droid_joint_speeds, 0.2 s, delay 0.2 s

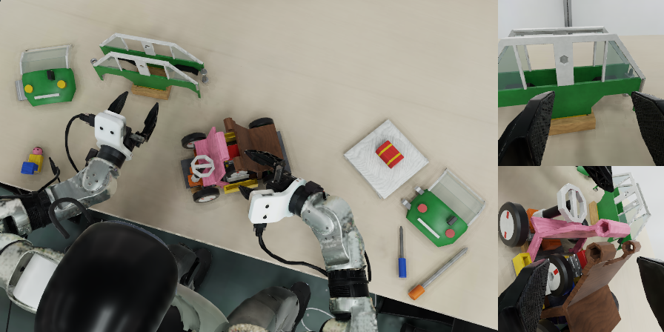R joints -32 -50 26 -1 8 -26 48, 282 -36 118, 22 91 -34, 70 10 71, 67. L joints -13 65 -40 -15 -52 -21 38, 340 201 106, 100 0 -4, 0 -100 0, 59. Camera 55 -128 928, 28 11 -95, 36 -93 0

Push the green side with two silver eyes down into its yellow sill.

[0.00, 0.00, 0.00, 0.00, 0.00, 0.00, 0.00, 0.17, -0.11, -0.19, 0.01, 0.10, 0.06, 0.07, 0.25, 0.28]
